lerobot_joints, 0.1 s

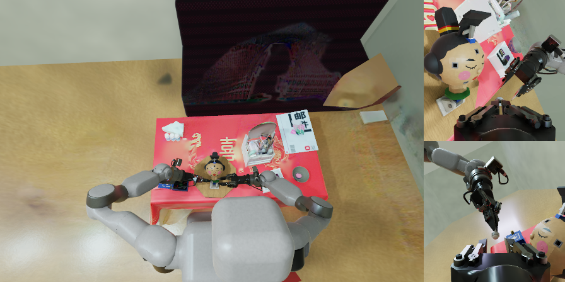R joints -34 48 -41 70 61 16 -60, 347 8 202, -1 100 -8, 91 -2 -42, 31. L joints -4 -35 81 -91 -100 25 33, 352 58 208, -6 -85 -53, -42 -45 78, 4. Camera 37 33 1491, 41 0 -91, -3 -100 -2
{"right_j1.pos": -34.2, "right_j2.pos": 48.2, "right_j3.pos": -40.6, "right_j4.pos": 69.5, "right_j5.pos": 61.0, "right_j6.pos": 15.8, "right_j7.pos": -60.4, "right_grip.pos": 35, "left_j1.pos": -4.1, "left_j2.pos": -34.8, "left_j3.pos": 80.7, "left_j4.pos": -90.6, "left_j5.pos": -100.1, "left_j6.pos": 24.5, "left_j7.pos": 33.3, "left_grip.pos": 5}

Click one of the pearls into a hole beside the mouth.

{"right_j1.pos": -34.2, "right_j2.pos": 48.2, "right_j3.pos": -40.6, "right_j4.pos": 69.5, "right_j5.pos": 61.0, "right_j6.pos": 15.8, "right_j7.pos": -60.4, "right_grip.pos": 33, "left_j1.pos": -4.0, "left_j2.pos": -35.1, "left_j3.pos": 80.6, "left_j4.pos": -90.6, "left_j5.pos": -100.2, "left_j6.pos": 24.4, "left_j7.pos": 33.5, "left_grip.pos": 0}
